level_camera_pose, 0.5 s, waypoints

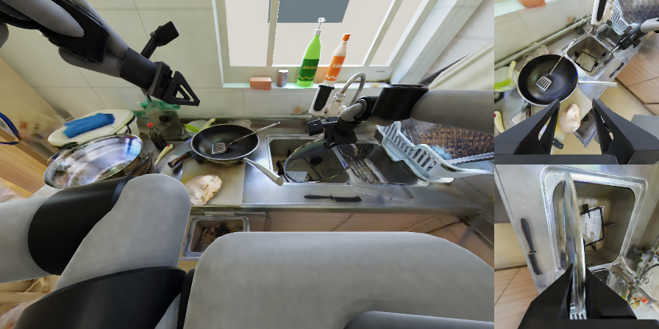R 299 321 412, -1 96 27, 1 -27 96, 14. L -150 140 373, 59 68 44, 69 -14 -72, 54. Base. Camera 501, 0 72 70, 100 0 0
R575580353499596527501473596014 L463535343559568544569486428054 B500500500

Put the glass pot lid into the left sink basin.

R576603355499598519503481598000 L463535343559568544569487428055
